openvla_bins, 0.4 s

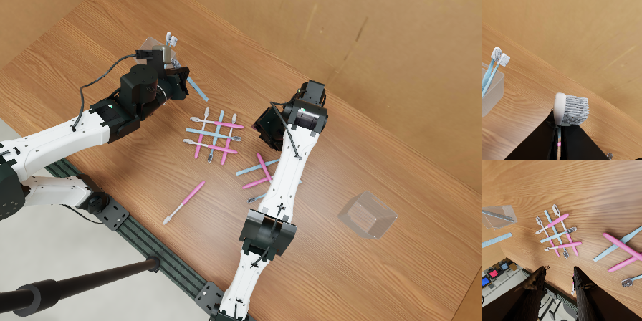R 50 -83 828, -50 -4 86, 60 70 38, 30. L -147 -237 799, 49 -64 59, 85 18 -50, 4. Camera 946, 1 -26 -97

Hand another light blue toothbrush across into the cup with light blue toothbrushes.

115 127 136 139 131 93 79 103 91 127 124 99 150 0
